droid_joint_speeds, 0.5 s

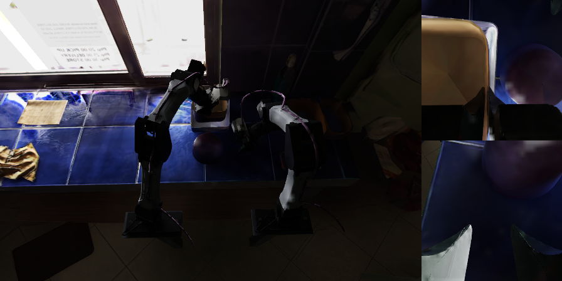R joints 7 108 71 -62 -54 -99, 292 -95 81, -19 80 -57, 98 22 -2, 47. L joints -21 123 118 -67 31 61, 416 25 155, 5 -58 -81, -100 -5 -3, 3. Camera -175 18 983, 48 0 -88, -2 -100 -1

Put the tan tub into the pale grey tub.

[0.00, 0.00, 0.00, 0.00, 0.00, 0.00, 0.45, 0.00, -0.01, -0.02, 0.02, 0.01, 0.00, 1.00]
